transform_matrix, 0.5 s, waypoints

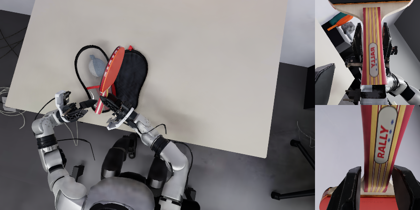R 335 162 204, 36 90 25, -55 -1 84, 29. L 289 207 183, 51 -82 27, -52 -4 85, 85. Camera 269 -49 905, 13 3 -99, 28 -96 0
right matrix: -0.755 -0.547 0.361 0.335 0.437 -0.010 0.899 0.162 -0.488 0.837 0.246 0.204; gripper: 0.029
left matrix: 0.684 -0.523 0.508 0.289 0.573 -0.044 -0.818 0.207 0.451 0.851 0.269 0.183; gripper: 0.085

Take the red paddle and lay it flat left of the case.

right matrix: -0.749 -0.555 0.360 0.337 0.440 -0.011 0.898 0.161 -0.495 0.831 0.253 0.209; gripper: 0.000
left matrix: 0.682 -0.523 0.510 0.289 0.575 -0.047 -0.817 0.208 0.452 0.851 0.269 0.183
